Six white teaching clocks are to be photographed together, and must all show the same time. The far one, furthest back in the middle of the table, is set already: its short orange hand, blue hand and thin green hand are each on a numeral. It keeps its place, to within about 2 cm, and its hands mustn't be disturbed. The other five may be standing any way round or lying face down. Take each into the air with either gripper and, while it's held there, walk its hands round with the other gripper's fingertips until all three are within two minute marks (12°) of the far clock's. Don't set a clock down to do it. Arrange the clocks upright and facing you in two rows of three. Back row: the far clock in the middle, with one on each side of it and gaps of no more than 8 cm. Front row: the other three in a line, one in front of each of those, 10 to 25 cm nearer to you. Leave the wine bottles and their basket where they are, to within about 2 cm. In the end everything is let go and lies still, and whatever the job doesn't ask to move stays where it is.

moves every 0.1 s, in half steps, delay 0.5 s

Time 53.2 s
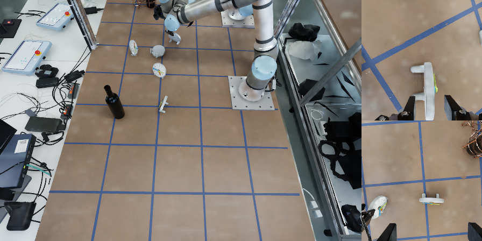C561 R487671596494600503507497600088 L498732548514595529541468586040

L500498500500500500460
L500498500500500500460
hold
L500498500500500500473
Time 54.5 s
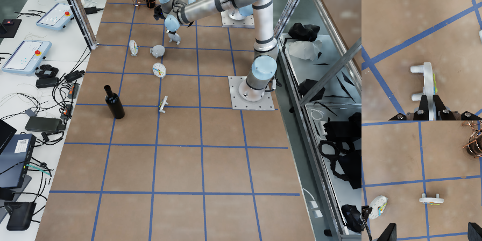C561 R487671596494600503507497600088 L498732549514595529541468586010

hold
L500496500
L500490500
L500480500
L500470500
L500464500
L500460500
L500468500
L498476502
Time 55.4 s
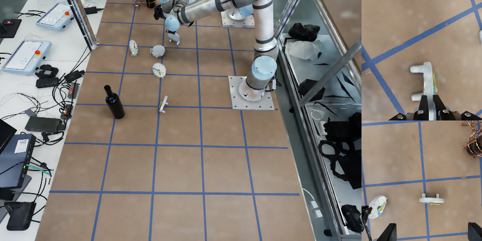C561 R487671596494600503507497600088 L498732548513595528541469586010

L498486502
L498492502
L498496500
hold
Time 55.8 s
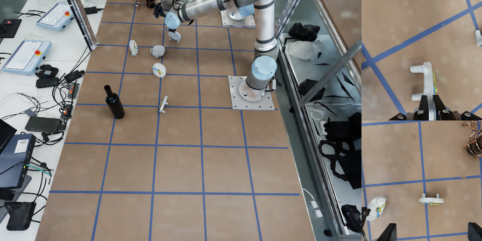C561 R487671596494600503507497600088 L498727548513595528541469586010

L500492494502500496490
L500476476510502490490
L501452454520504482490
L501422430534504473490
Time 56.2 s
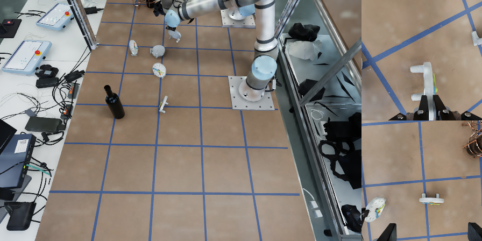C561 R487671596494600503507497600088 L498726548513595528541469586010

L500392412545504471490
L498368404555500471490
L494356404562496475490
L490362414558492481490
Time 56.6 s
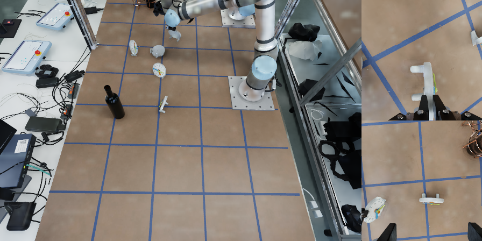C561 R487671596494600503507497600088 L498724547516594530540466585010

L489386432548492487490
L491422454532494491490
L493452472520496496490
L496476486510498498490
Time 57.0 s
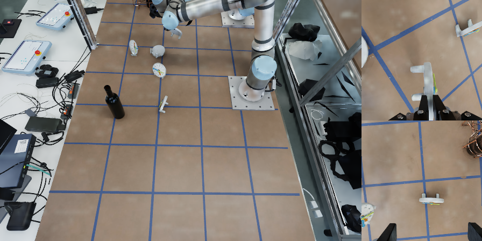C561 R487671596494600503507497600088 L498711537528584547536446576010

L498488494
L498496496
hold
hold
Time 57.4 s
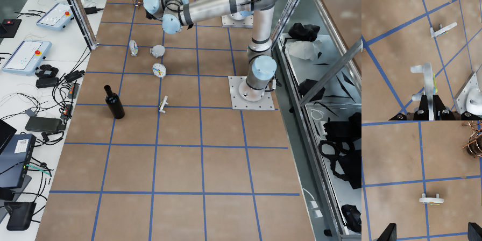C561 R487671596494600503507497600088 L497698529530572562530431565010

hold
R500500500500500500460
R500500500500500500460
R500500500500500500460
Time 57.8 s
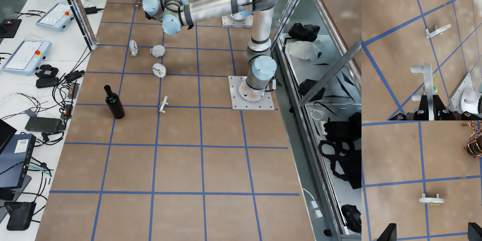C561 R487671596494600503507497600088 L497697528530571564530429564010

hold
R500500500500500500460
R500500500500500500460
R500500500500500500460
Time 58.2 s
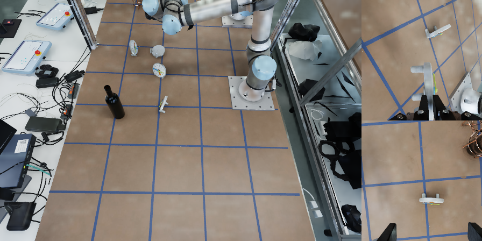C561 R487671596494600503507497600082 L497697528530571564530429564010

R500500500500500500460
R504502494496502502460
R516510474486508504471
R531520447472516511485
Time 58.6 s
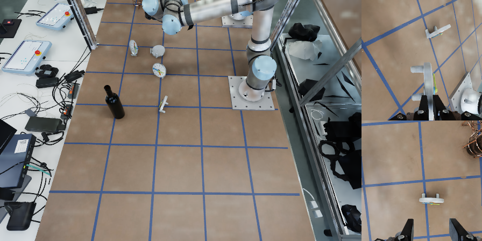C561 R487671596494600503507497600048 L497697528530571564530429564010

R550530415454524515491
R572536385438532519495
R591536360424536521500
R607532346416538520500
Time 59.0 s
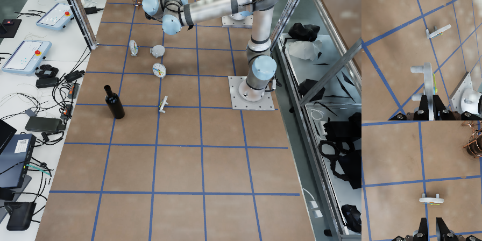C561 R487671595494600502507498600008 L497697528530571564530429564010

R621526340410536518500
R627518346412532516500
R625510362418524512500
R614504384430518509500
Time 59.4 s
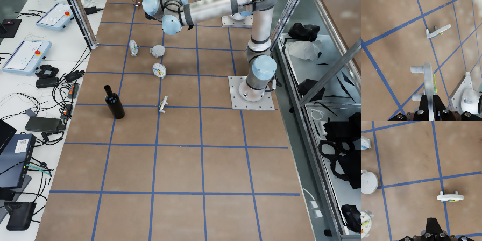C561 R493675585487598484517519597000 L497697528530571564530429564010

R590500414446512507500
R561500445464508505500
R537498469478504502500
R520500484490502500500
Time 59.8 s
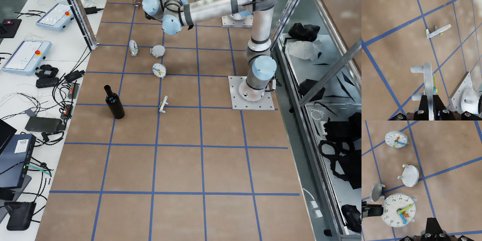C561 R507678566475585453528553580000 L497697528530571564530429564010

R510500492
R504500496
hold
hold
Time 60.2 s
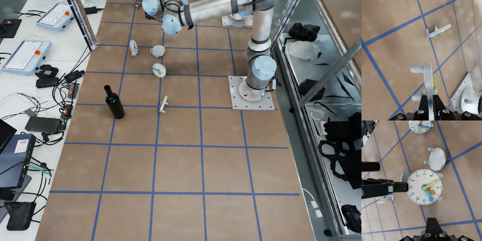C561 R518678556470572437530570565000 L497697528530571564530429564010

hold
hold
hold
R496504498
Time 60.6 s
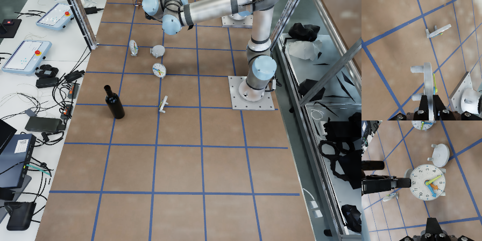C561 R519678555470571436530570564000 L497697528530571564530429564010

R486518486
R473536470
R463560451
R457580433
R456594419
R462598413
R472592418
R483574434
